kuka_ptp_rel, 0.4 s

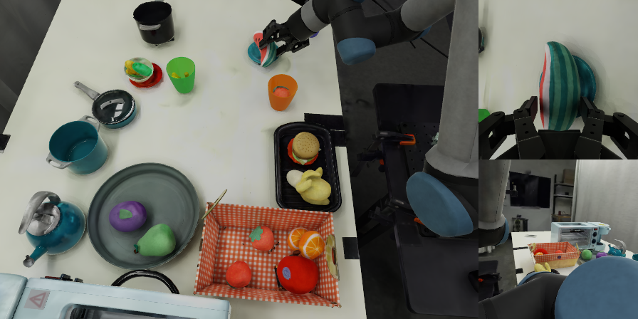R joints -249 -54 119 -178 -61 18, 447 -459 48, 57 -13 -81, -82 -18 -55, 54. Camera 499 274 750, 2 -46 -89, -100 -7 1

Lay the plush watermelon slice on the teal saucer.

PTP_REL {A1 -1.03, A2 -3.36, A3 1.49, A4 2.42, A5 0.38, A6 -1.11}
GRIP(54.4)
